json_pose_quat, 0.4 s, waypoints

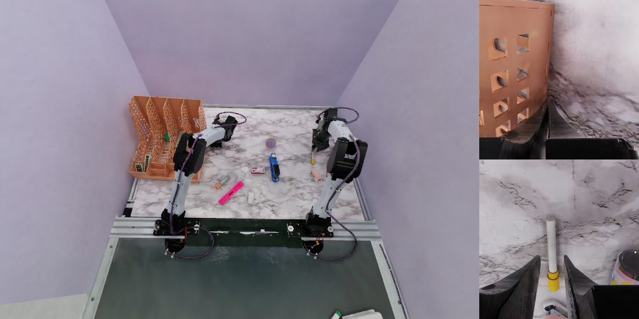R 414 -390 45, 26 -4 -96, -16 -99 0, 22. L 449 199 16, 42 53 -73, 6 -82 -56, 0. Camera -180 34 939, 50 -1 -86, 1 -100 2
{"right": {"position": [0.414, -0.390, 0.045], "rotation": [0.010, 0.988, -0.078, 0.134], "gripper": 0.022}, "left": {"position": [0.449, 0.199, 0.016], "rotation": [0.295, -0.930, 0.036, -0.217], "gripper": 0.000}}

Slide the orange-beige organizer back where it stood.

{"right": {"position": [0.405, -0.385, 0.123], "rotation": [0.016, 0.980, -0.081, 0.178]}, "left": {"position": [0.450, 0.216, 0.030], "rotation": [0.295, -0.927, 0.028, -0.230]}}
